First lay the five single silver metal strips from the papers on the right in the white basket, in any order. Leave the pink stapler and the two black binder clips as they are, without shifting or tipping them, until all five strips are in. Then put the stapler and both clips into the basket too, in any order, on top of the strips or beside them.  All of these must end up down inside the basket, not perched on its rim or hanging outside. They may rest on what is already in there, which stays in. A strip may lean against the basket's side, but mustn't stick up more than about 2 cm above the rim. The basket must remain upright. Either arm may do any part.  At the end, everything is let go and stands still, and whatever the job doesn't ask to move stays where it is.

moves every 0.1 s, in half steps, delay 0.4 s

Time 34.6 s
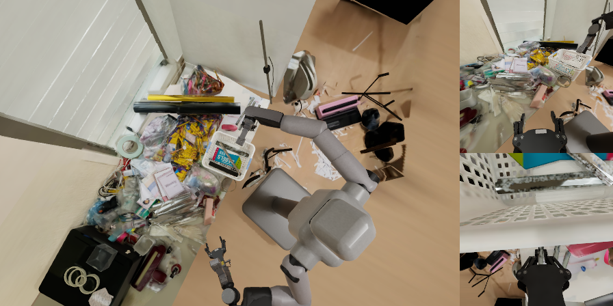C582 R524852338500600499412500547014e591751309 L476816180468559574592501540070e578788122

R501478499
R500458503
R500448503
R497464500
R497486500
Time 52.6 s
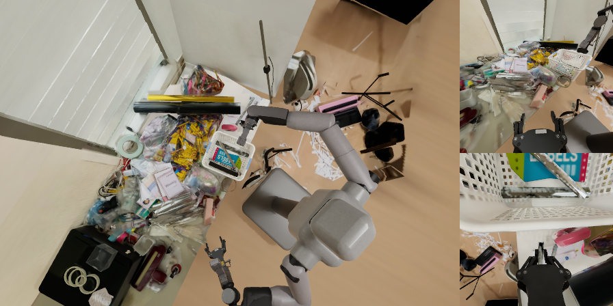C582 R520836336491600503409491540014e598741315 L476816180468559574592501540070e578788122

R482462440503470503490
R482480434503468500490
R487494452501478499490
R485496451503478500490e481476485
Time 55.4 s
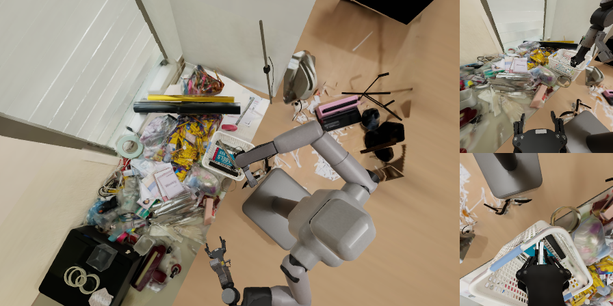C582 R505836278488599499415489448014e581734302 L476816180468559574592501540070e578788122

R500522500e503532503
R503520497
R501516501
R499514501
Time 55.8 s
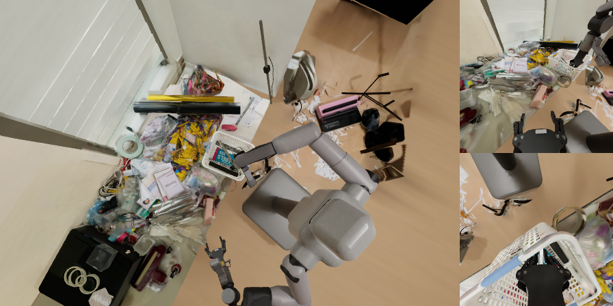C582 R505841279488599499415489448014e580738301 L476816180468559574592501540070e578788122

R499514501
R500514500
R500510500501500499514e503518500
R500504500501500499512e503516503
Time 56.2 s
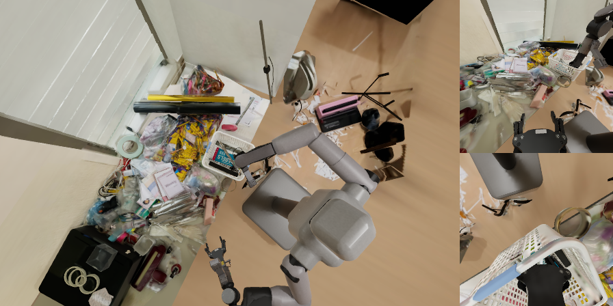C582 R505844279488599498415489449014e581743302 L476816180468559574592501540070e578788122

R500502497500500500509
hold
hold
hold
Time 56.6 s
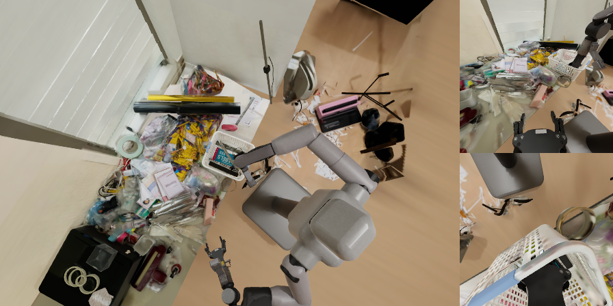C582 R505846278488599499415490448020e581744301 L476816180468559574592501540070e578788122

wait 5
R500454500500500500496
R500408500
R492380503
R493382504
R499402518499508504500
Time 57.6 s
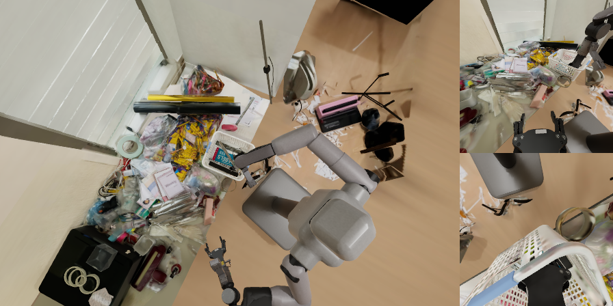C582 R505845278489599499415490448024e581744302 L476816180468559574592501540070e578788122

R501420531497514506500
R512452552496522507500
R517474564495528509500
R513490545496520504500
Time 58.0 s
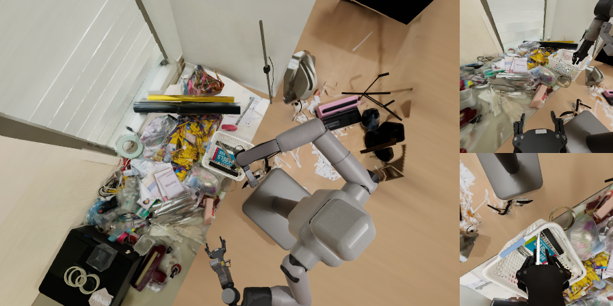C582 R506822279488599499414489450021e586733306 L476816180468559574592501540070e578788122

R512494543497520506492e529480516
R516496553496526507492e539480520
R516496556499522504495
R515498552497522506500
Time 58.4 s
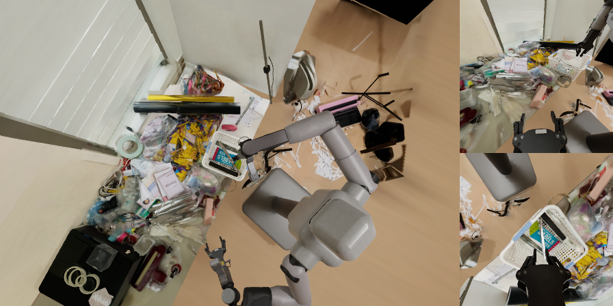C582 R509816290484599499408485465021e594729311 L476816180468559574592501540070e578788122

R518498557496528510500
R516498550499522507500
R517498549497522506494
R518498557497528509494
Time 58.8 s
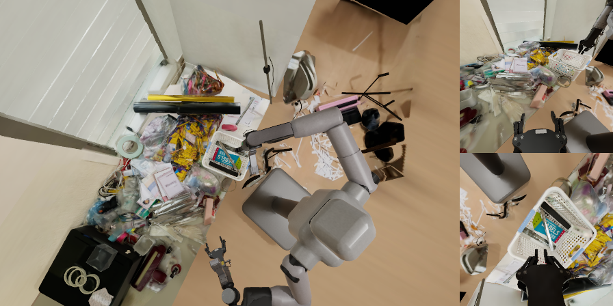C582 R511816299481598499404481479014e599728315 L476816180468559574592501540070e578788122

R516498550499522507500
R516500548497520506500
R518500557497528509500
R515500549499524507500
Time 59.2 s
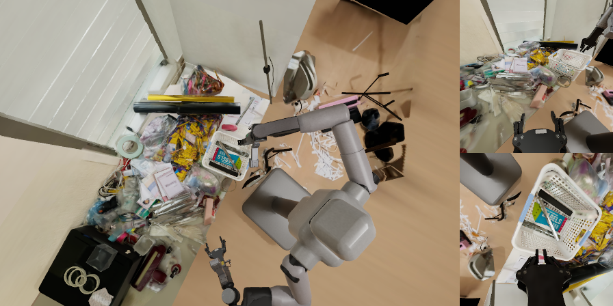C582 R515816312474597503403474499007e608728319 L476816180468559574592501540070e578788122

R514502546500520506494
R518502557500526508494
R516502548500522506500
R512512546499518504500
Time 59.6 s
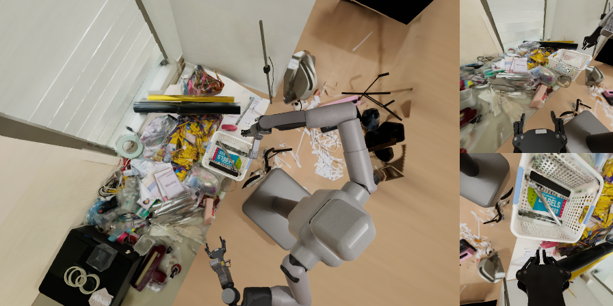C582 R518816321471595506405470514007e614729321 L476816180468559574592501540070e578788122

R506522558499520507500
R509520552500518506500
R504528545500512503500
R498536550500512503500
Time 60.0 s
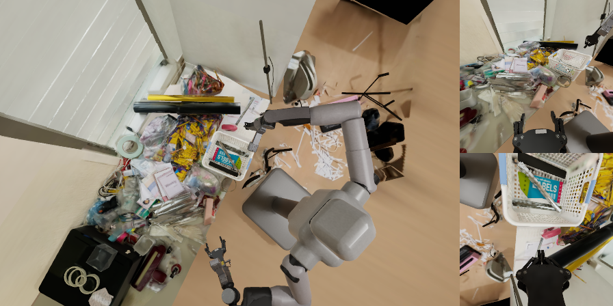C582 R521817331468594511410466527000e619731322 L476816180468559574592501540070e578788122

R500538547500512503500
R497542541499508501500e489538498
R493548546499506501500e481542496
R493552546499508501500
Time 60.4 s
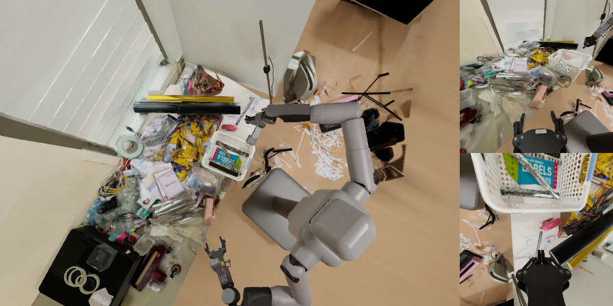C582 R522822343466593516416463538000e620735323 L476816180468559574592501540070e578788122

R492552547501508501500
R490548546501508501500
R492546541500506503500
R492528526
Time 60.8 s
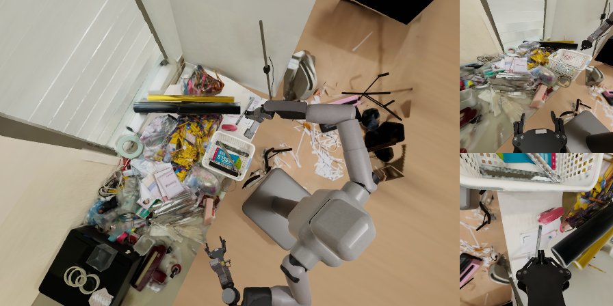C582 R521830351466592517418462542000e617741322 L476816180468559574592501540070e578788122

R495524520500504500500
R492522520499504501500
R492522520499504501500
R495518517
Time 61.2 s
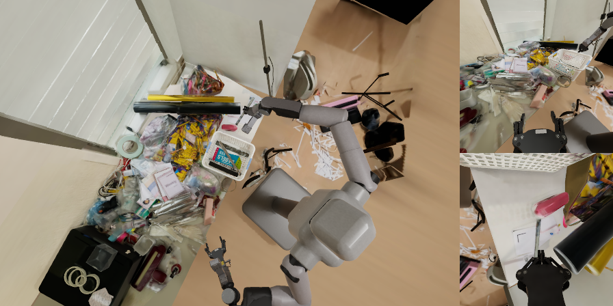C582 R520840361466592520420461546000e611747320 L476816180468559574592501540070e578788122

R492514512500502503500
R493510510
R495508509500502500500
R493508507
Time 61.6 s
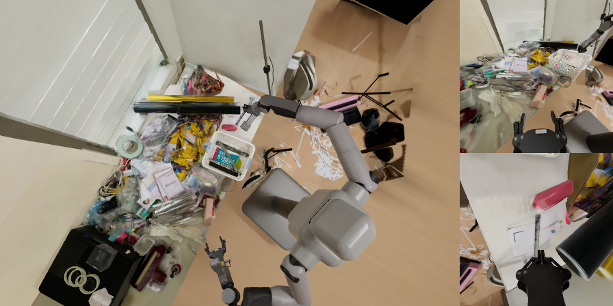C582 R520844365466592520421461547000e608750319 L476816180468559574592501540070e578788122

R493508504499502501500
R496508507
R496504504
R496502499
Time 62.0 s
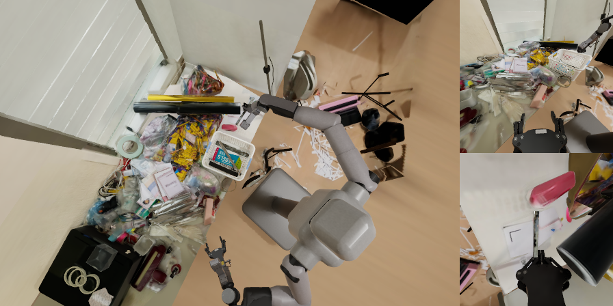C582 R519846368466592521422460548000e606753317 L476816180468559574592501540070e578788122

R494500497
R494498497
R494498497
R494498497
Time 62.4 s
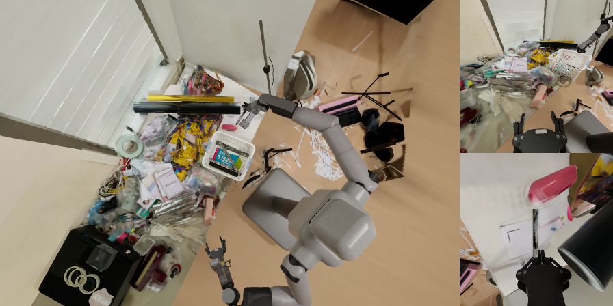C582 R519848369466592521422460549000e605754317 L476816180468559574592501540070e578788122

R494498497
R494498497
R496498499
hold
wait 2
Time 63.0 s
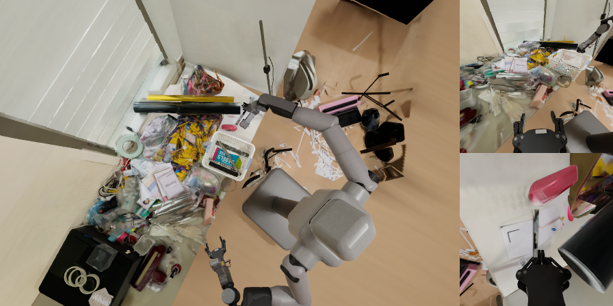C582 R519848369466592521422460549000e604754317 L476816180468559574592501540070e578788122

R497508497501502501500
R496518496501504501500
R501528493499502499500
R504530493
R511520491497494494500
R519516485495488490500
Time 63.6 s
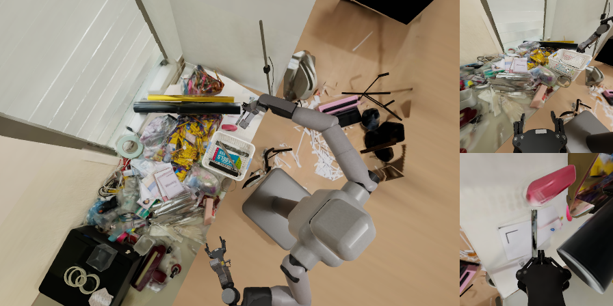C582 R519848369465591522423459550000e604754316 L476816180468559574592501540070e578788122

R523516478494484489500
R525516474495482487500
R526518467495482487500
R524518459495482487500
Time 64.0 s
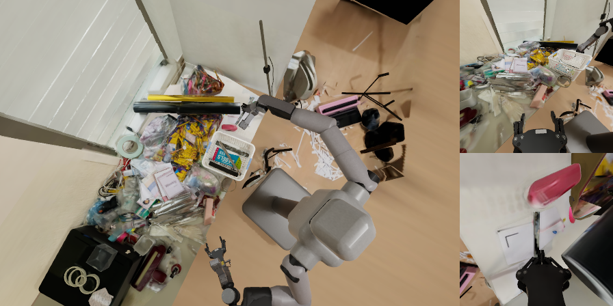C582 R518851368465591521423460549000e603756315 L476816180468559574592501540070e578788122

R524518454495482487500
R524516454497482489500
R521516468497486492500
R516492482497494494500
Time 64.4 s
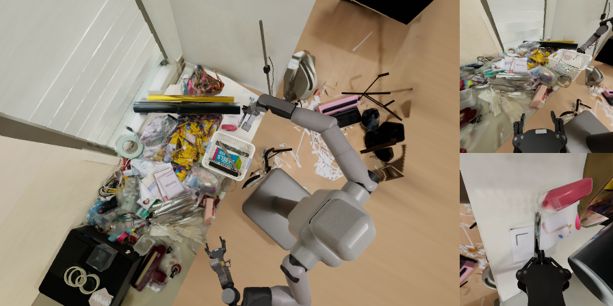C582 R521851363468594514415465539000e604754316 L476816180468559574592501540070e578788122

R515468490497498494500
R507472498
R500484506
hold
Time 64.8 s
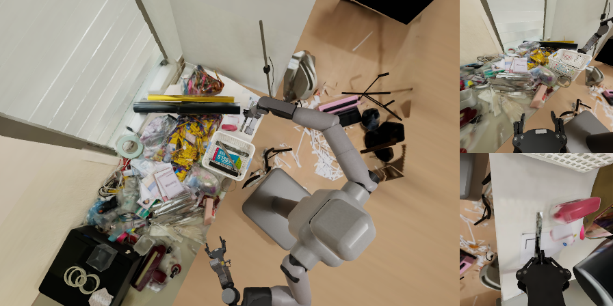C582 R523851357471595510410470532000e606752317 L476816180468559574592501540070e578788122

hold
hold
hold
hold
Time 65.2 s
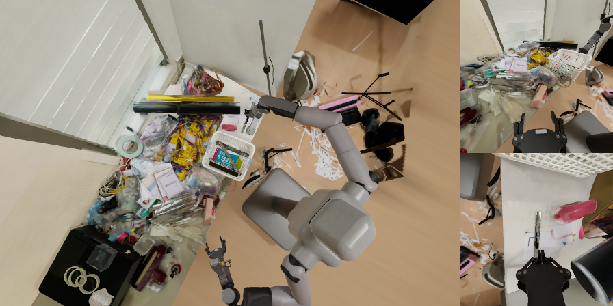C582 R524848357472596509410471532000e607750318 L476816180468559574592501540070e578788122

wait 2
R493500472498502490528
R485500443495504482528
R474498437495502487521
R477500440495502487505
R481500436492504482500
R475498441494502486500
R482508472
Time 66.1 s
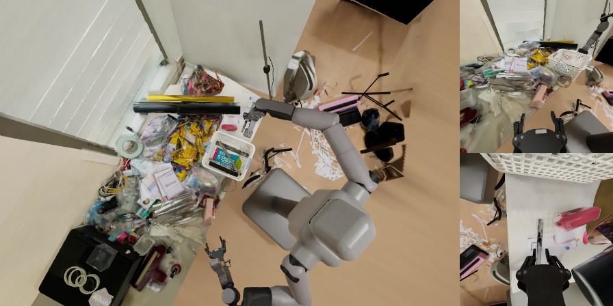C582 R522848349481598507409480536027e602750316 L476816180468559574592501540070e578788122

R496520493
R500522497
R498518496
R499514499500500500488
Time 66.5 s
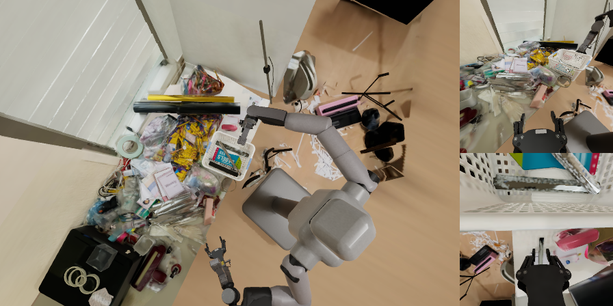C582 R519848340490599504408490538028e596750313 L476816180468559574592501540070e578788122

R497512500500500500488
R497508500500500500476
R499504499500500500483
R500504497500498500487
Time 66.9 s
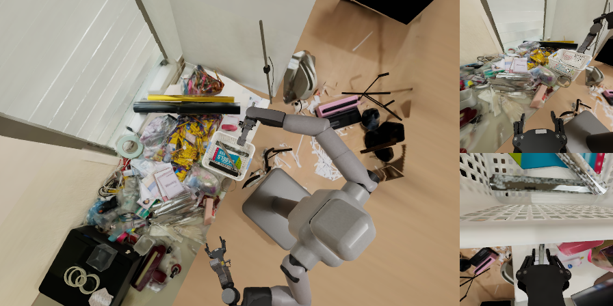C582 R519851340490599504408490539024e594752312 L476816180468559574592501540070e578788122

R500504497500498500487
R500504497500500500487
R499490499
R499478499
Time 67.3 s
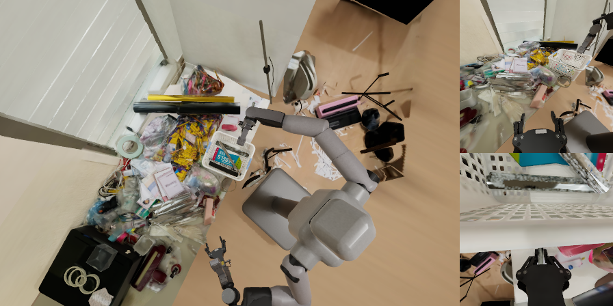C582 R519852340491599504408490539014e594753311 L476816180468559574592501540070e578788122

R497458500
R499446501
R496464502
R496486502
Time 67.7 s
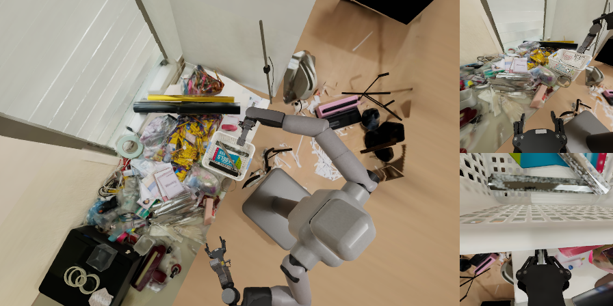C582 R519851339491600504408490539014e594752311 L476816180468559574592501540070e578788122

hold
hold
hold
hold
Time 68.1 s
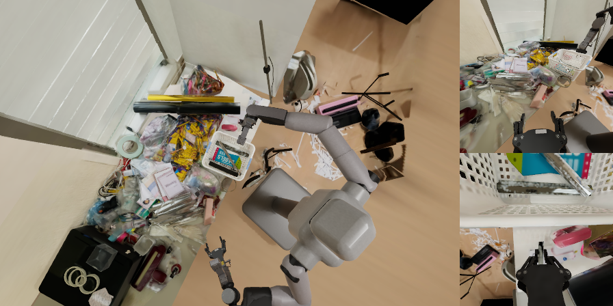C582 R519843340491599504408490539014e597746314 L476816180468559574592501540070e578788122

R497456489500494500490
R495414476500488500490
R486392474502486504490
R488394472503486503490
R487416461501482501490
R483434451501478501490
R482460440501472501490
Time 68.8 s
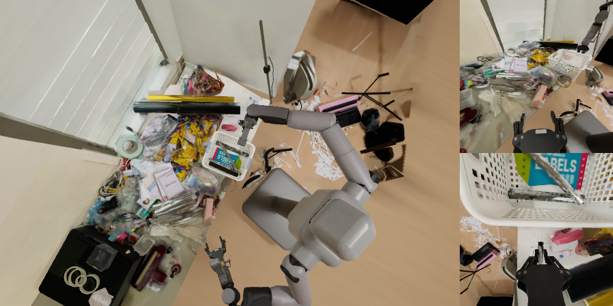C582 R519833336491600503406490534014e598742315 L476816180468559574592501540070e578788122

R479478434501468501490
R487492452503478500490e484470488
R488496451503480500490e481470485
R485496445504472498490
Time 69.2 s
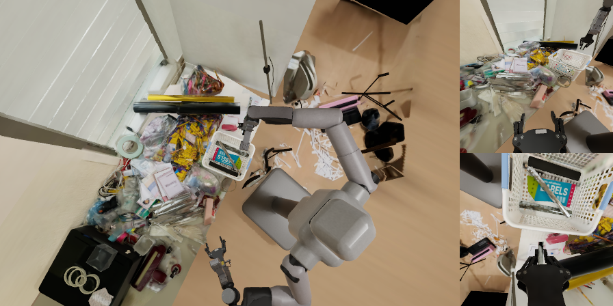C582 R516817326490599502402489518014e600732316 L476816180468559574592501540070e578788122

R485500448503476500490
R487502447503478500490
R484500438501472501490
R485500445501476501490e479478481
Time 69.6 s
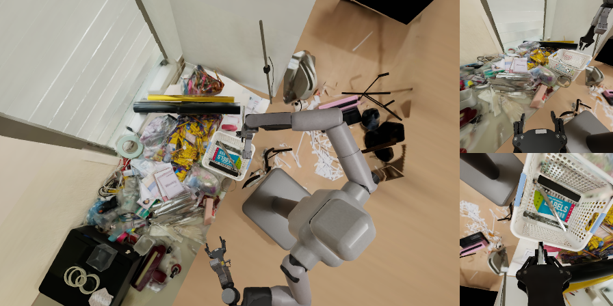C582 R513816314490599501401490500014e597728314 L476816180468559574592501540070e578788122

R484498447501476501490e477476478
R484498441504472501490
R485500448503478500490
R488500445503476500490
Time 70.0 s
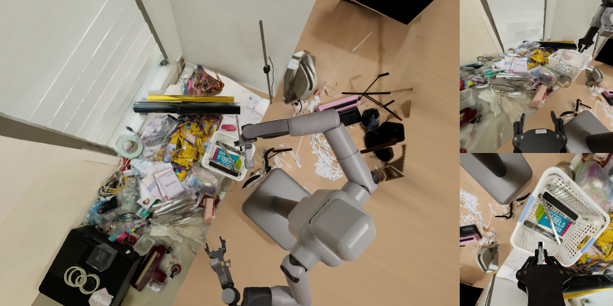C582 R511816303489599500402489484014e594726311 L476816180468559574592501540070e578788122

R484500438501470501490
R485500445501476501490
R487512452501480501490e475496477
R485524448501478501490e472502474
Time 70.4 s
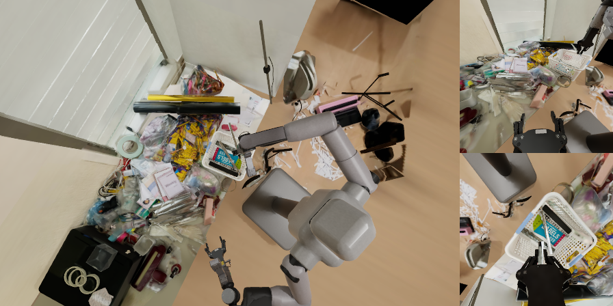C582 R508816294489599500405490469014e590724308 L476816180468559574592501540070e578788122

R491548459501484499490
R495568479500490500490
R501554493
R504552496
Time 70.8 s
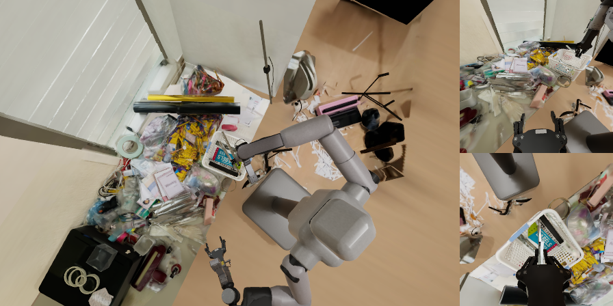C582 R505818282488599499413489452014e585724304 L476816180468559574592501540070e578788122

R499558499
R503562497e493554502
R503538497e499544504
R501530493
